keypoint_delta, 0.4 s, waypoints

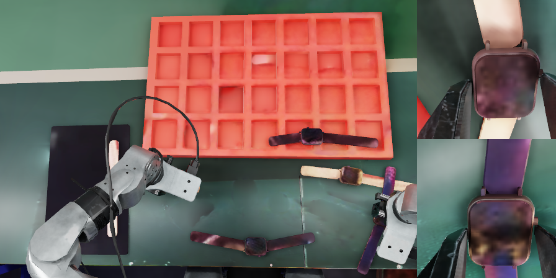R 276 828 39, -1 100 -6, -94 1 34, 35. L -168 828 113, 5 100 -3, -37 -1 -93, 35. Camera 845, -9 97 24, 100 9 0

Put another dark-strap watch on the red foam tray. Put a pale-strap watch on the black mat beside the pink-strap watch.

R500454498469499516535499492 L492460501516500532487499468
